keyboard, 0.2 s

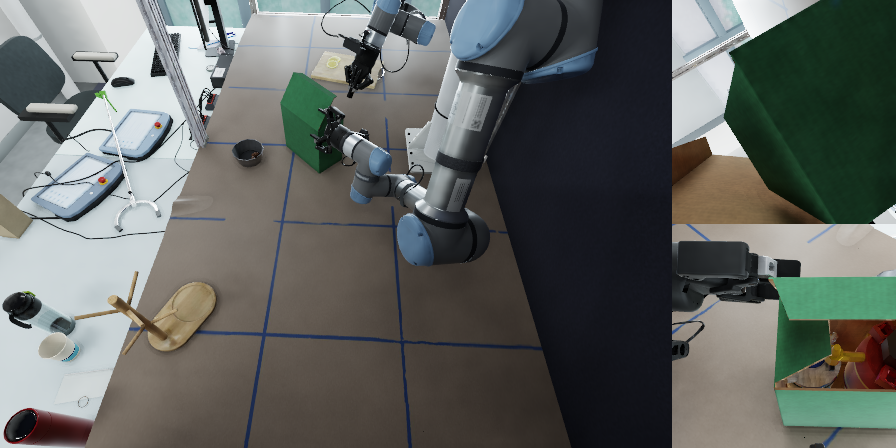R 60 751 1105, -38 85 -36, -68 1 73, 0. L -63 773 974, -67 9 73, -33 85 -41, 88. Camera 1008, 1 82 57, 100 -1 0

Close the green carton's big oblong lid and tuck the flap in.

L> d4 f3 w4 k7 e1 j8 x1
